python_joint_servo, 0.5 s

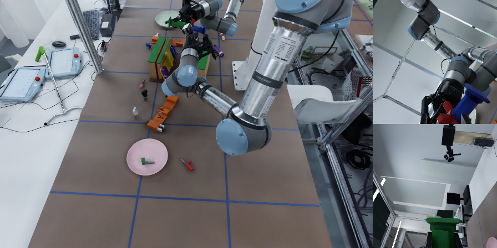R joints 21 -54 94 -4 60 99, 477 41 384, 70 71 3, 8 -4 -100, 31. L joints -45 -114 -92 -214 -120 26, 385 139 412, -6 -100 4, -47 -1 -88, 50. Camera 377 1112 1026, 3 -58 -82, -100 -4 0
right.servo_j([0.360, -0.942, 1.640, -0.062, 1.050, 1.720])
right.gripper.move(0.031)
left.servo_j([-0.779, -1.992, -1.597, -3.740, -2.087, 0.460])
left.gripper.move(0.050)

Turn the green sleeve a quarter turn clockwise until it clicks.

right.servo_j([0.358, -0.941, 1.642, -0.062, 1.048, 1.718])
right.gripper.move(0.000)
left.servo_j([-0.733, -1.951, -1.607, -3.723, -2.040, 0.834])
